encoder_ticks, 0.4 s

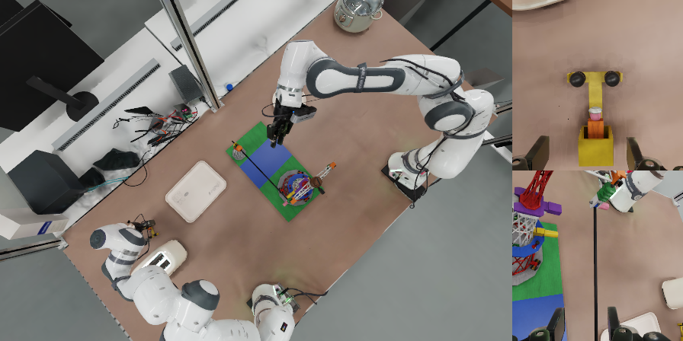R joints 7 38 37 -64 24 98 -146, 520 0 382, -40 59 -70, 14 80 59, 39. L joints 12 47 5 -80 -4 129 -145, 702 739 45, -1 0 -100, 27 96 0, 67. Camera 409 205 1181, 10 -9 -99, -68 -74 0
2124,2480,2464,1314,2321,3168,392,39,2184,2584,2101,1139,1998,3515,395,67

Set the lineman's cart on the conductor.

2124,2480,2464,1314,2321,3168,392,39,2190,2624,2097,1170,1994,3532,399,67
